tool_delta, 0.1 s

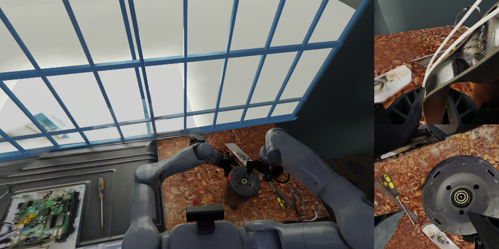R 323 815 379, 0 100 -1, -98 0 18, 77. L 297 1003 502, 86 49 -12, -14 0 -99, 22. Camera 1090, 1 77 64, 100 -1 0

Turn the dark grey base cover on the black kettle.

R500500500500500500501 L500500500500500500526
